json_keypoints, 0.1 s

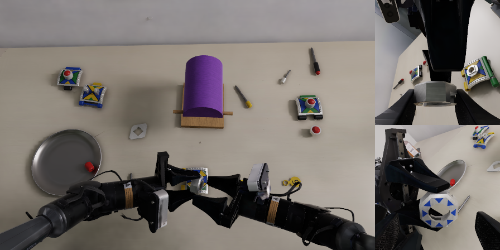R 171 -22 199, 33 92 -22, 65 -38 -66, 79. L 183 7 199, 23 -92 -32, -68 9 -73, 40. Camera 10 -1 872, 43 3 -90, 1 -100 -3
{"right": {"points": [131.4, -132.9, 224.5, 138.8, -3.5, 231.2, 202.6, -41.4, 166.2]}, "left": {"points": [155.9, 117.8, 237.5, 162.8, 9.9, 177.4, 203.4, 4.7, 221.1]}}

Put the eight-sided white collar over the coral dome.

{"right": {"points": [136.3, -125.9, 225.0, 145.2, 3.2, 232.7, 209.1, -34.7, 168.6]}, "left": {"points": [156.1, 117.8, 237.3, 176.4, 8.1, 191.9, 190.0, 6.4, 206.5]}}
